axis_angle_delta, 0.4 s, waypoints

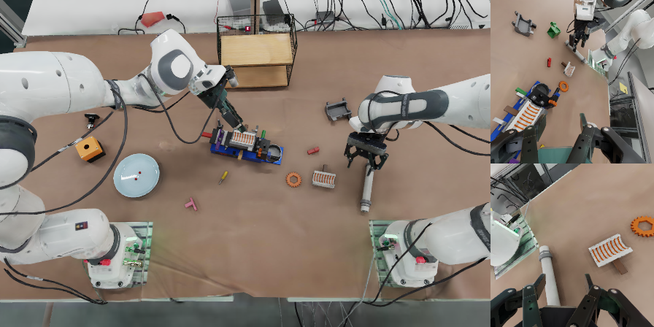R 250 -371 95, -56 12 -82, 55 79 -26, 66. L 355 61 259, -40 -58 -71, -78 -19 59, 56. Camera -57 34 1055, 33 2 -94, -1 -100 -2

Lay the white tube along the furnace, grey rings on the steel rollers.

right position: -2.2 -5.0 -2.3; rotation: -0.06 -0.11 0.99 18.1
left position: 0.1 -0.2 0.0; rotation: -0.65 0.76 0.00 0.6; gripper: 5.6
